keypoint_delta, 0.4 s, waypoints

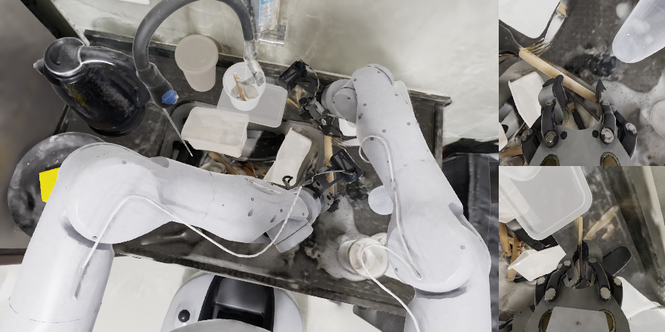R 147 734 364, -32 89 31, 68 0 73, 5. L 212 727 151, 61 67 42, 57 0 -82, 53. Camera 859, 0 96 26, 100 0 0

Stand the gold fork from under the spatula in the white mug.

R495474518468437581466438568 L500500500497500504503500496
